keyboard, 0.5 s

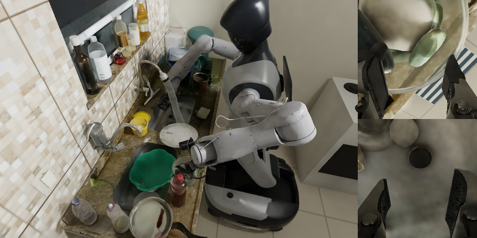R -60 1046 1138, -6 99 -8, -79 0 61, 52. L 82 885 541, -12 95 28, 93 0 38, 45. Camera 1129, 1 71 71, 100 -1 0

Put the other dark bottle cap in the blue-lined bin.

R> d1 f1 L> r44 s1
